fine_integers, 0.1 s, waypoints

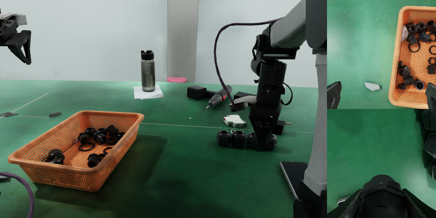R 338 -300 106, 3 -1 -100, 91 -41 3, 40. L 277 358 305, 48 2 -88, 1 -100 -2, 90. Camera -269 -96 401, 93 11 -36, 12 -99 0
33796,-30027,10598,26155,16967,273,3970,27749,35784,30459,-30278,-33,-7660,8960

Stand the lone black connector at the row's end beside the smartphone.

36009,-34093,9510,26213,17184,-69,3476,27747,35782,30462,-30279,-33,-7661,8960
